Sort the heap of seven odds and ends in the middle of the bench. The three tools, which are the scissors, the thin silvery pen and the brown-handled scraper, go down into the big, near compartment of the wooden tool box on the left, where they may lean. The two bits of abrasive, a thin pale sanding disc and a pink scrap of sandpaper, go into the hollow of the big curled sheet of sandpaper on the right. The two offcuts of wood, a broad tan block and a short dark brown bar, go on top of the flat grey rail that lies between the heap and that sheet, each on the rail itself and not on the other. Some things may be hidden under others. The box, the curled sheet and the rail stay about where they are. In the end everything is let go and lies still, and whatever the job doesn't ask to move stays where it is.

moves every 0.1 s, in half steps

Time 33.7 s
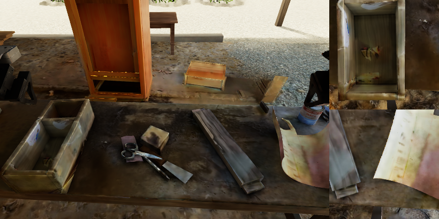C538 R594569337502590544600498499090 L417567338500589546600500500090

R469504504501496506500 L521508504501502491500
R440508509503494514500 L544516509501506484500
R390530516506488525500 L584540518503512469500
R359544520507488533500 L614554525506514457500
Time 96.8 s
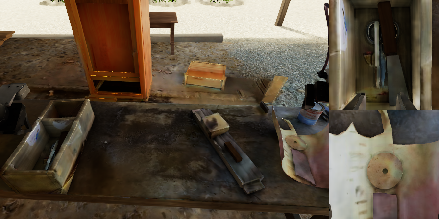C538 R620596365514590540595499468079 L410591341500587548600499500022

R486466465515500498500
R494474487514500497500
R498474499514500497500
R504470509515500495500
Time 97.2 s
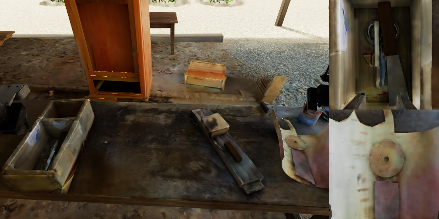C538 R618596361513590541595500468079 L410591341500587548600499500022

R504470509513500494500
R504470509513500494500
R504470509513500494500
R503474507510500495500
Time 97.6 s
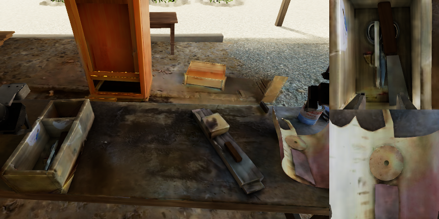C538 R618595362514589543595500468079 L410591341500587548600499500022

R502482504508500495500
R501494503
hold
hold
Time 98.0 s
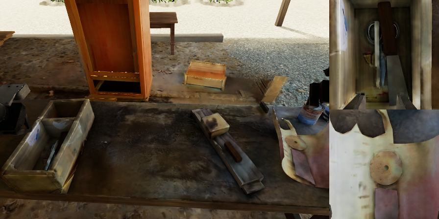C538 R619592362516587546595500468079 L410591341500587548600499500022

hold
hold
hold
hold
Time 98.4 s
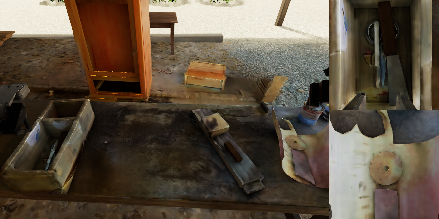C538 R619592363516587546595500468079 L410591341500587548600499500022

hold
hold
hold
hold
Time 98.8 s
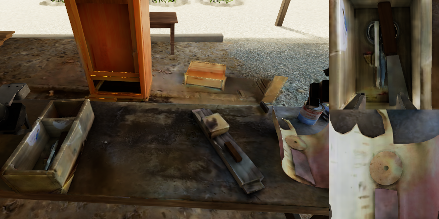C538 R619592363516587546595500468079 L410591341500587548600499500022

hold
hold
hold
hold
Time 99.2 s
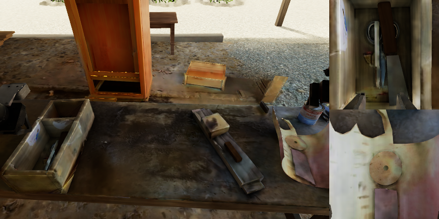C538 R619592362516587546595500468079 L410591341500587548600499500022

done
